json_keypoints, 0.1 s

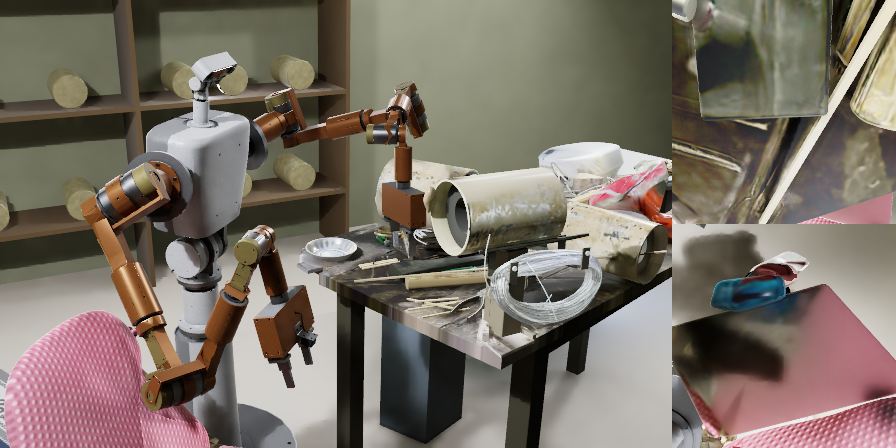R 422 -465 -1, 25 -1 -97, -1 -100 1, 84. L 499 38 86, 5 -7 -100, 67 -74 8, 84. Camera 938 -1678 789, -32 88 -34, 94 34 0
{"right": {"points": [392.1, -464.5, 114.8, 422.5, -413.6, -1.7, 421.7, -517.1, -1.2]}, "left": {"points": [492.9, 46.0, 205.3, 534.0, -0.1, 90.2, 464.5, 76.2, 81.4]}}

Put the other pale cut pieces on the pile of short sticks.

{"right": {"points": [392.4, -464.5, 114.9, 422.5, -413.6, -1.7, 421.8, -517.2, -1.1]}, "left": {"points": [458.6, 84.2, 206.8, 496.5, 42.8, 88.8, 425.4, 118.2, 85.0]}}
